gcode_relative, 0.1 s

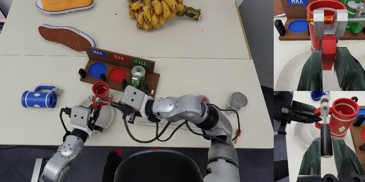R 256 73 153, 28 80 -53, 94 -34 -1, 16. L 274 161 105, 88 -31 -35, -32 -95 1, 14. Camera 79 30 678, 39 -2 -92, -5 -100 0

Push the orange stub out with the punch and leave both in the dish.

T1 G91 G1 X0.9 Y2.7 Z0.1 A0.0 B0.0 C0.0 S0.0
T2 G91 G1 X0.0 Y0.0 Z0.0 A0.0 B0.0 C0.0 S0.0
